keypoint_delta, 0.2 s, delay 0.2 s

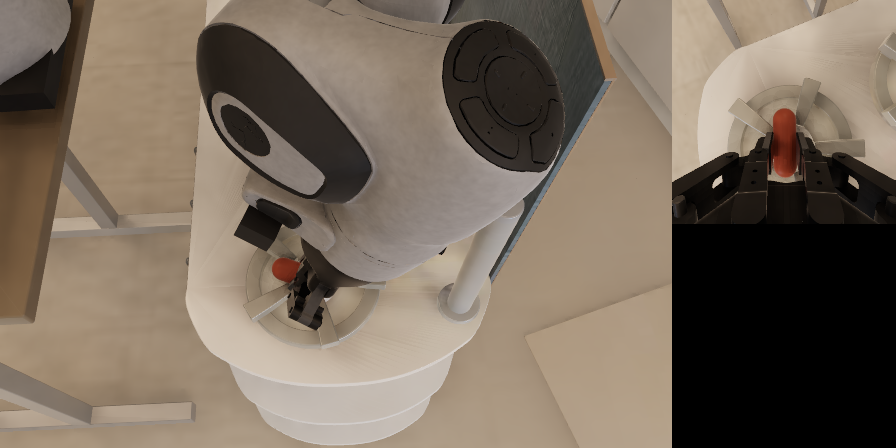R -35 517 210, -32 94 13, 36 0 93, 20. Camera 556, -2 89 45, 100 2 0

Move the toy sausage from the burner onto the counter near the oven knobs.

R496477503507501518493501481
